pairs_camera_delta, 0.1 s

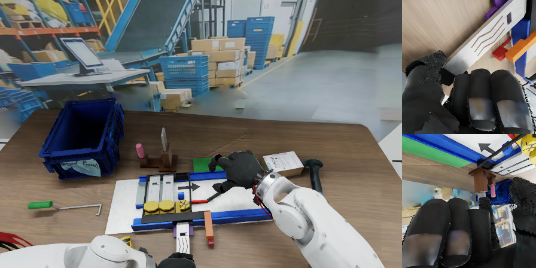R 41 126 633, -74 45 50, 18 85 -50, 35, tips -19 -118 192, -14 -170 192, -19 -128 102, 4 -122 105, 16 -120 95. L -45 364 558, -2 56 83, 99 -8 8, 34, tips -21 111 195, -23 162 198, -21 118 118, -1 113 120, 10 115 110. Camera 684, -1 -70 -71

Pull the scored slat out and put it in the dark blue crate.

R: position x=+0 y=+0 z=+0 grip=+2 thumb thumb_x=+0 thumb_y=+0 thumb_z=+0 index index_x=+1 index_y=+1 index_z=+0 | L: position x=-9 y=-8 z=-12 rotation rx=-0.8 ry=-1.7 rz=-4.3 grip=-13 thumb thumb_x=-1 thumb_y=+0 thumb_z=+0 index index_x=-1 index_y=+1 index_z=+0 ring ring_x=+0 ring_y=+0 ring_z=+0
